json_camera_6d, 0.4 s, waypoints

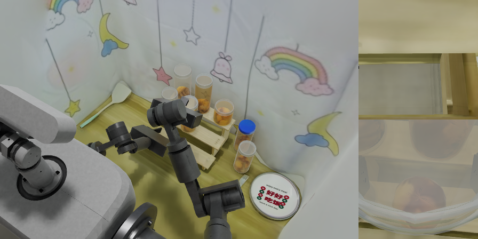R 36 -37 1190, 35 -10 93, 88 38 -29, 67. L -50 67 1319, 42 -10 90, -83 -45 33, 79. Camera 1176, -1 -57 -82
{"right": {"position": [0.036, -0.037, 1.190], "rotation": [0.325, -0.920, -0.218, 0.880, 0.379, -0.286], "gripper": 0.067}, "left": {"position": [-0.050, 0.067, 1.319], "rotation": [-0.375, 0.886, 0.274, -0.829, -0.452, 0.329], "gripper": 0.079}}

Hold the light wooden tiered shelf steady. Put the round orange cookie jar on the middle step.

{"right": {"position": [0.036, -0.037, 1.190], "rotation": [0.326, -0.920, -0.218, 0.880, 0.380, -0.286], "gripper": 0.081}, "left": {"position": [-0.051, 0.071, 1.320], "rotation": [-0.382, 0.889, 0.251, -0.833, -0.449, 0.323], "gripper": 0.079}}
